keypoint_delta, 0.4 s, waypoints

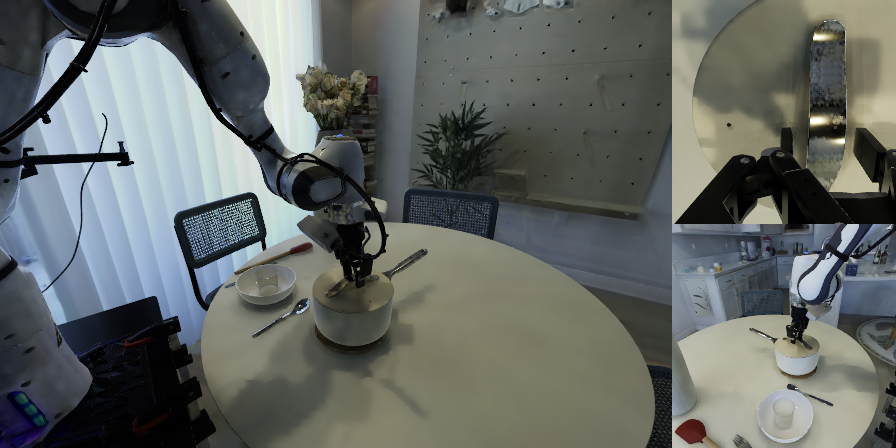R 36 435 682, 8 100 5, -52 0 85, 46. Camera 584, -1 39 92, 100 2 0

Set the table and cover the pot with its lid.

R497462499498501504503501497
